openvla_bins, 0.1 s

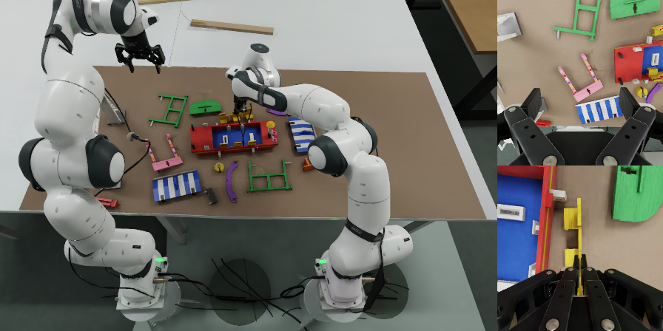R -54 -240 1323, -27 49 82, -23 -87 44, 5. L -356 -325 1036, -3 51 86, 100 4 2, 88. Camera 1126, 2 -46 -89

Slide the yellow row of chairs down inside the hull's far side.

128 125 122 128 128 128 0 128 128 128 128 128 128 255
